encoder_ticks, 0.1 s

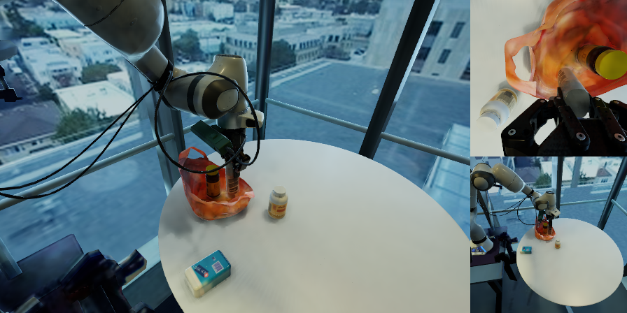R joints -1 24 2 -114 -4 138 18, 612 10 106, 2 0 -100, 23 97 0, 33. Camera 173 -380 546, 63 55 -55, 66 -75 0
2037,2323,2074,751,2001,3622,2252,33

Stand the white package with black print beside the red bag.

2035,2272,2077,765,2010,3545,2247,0
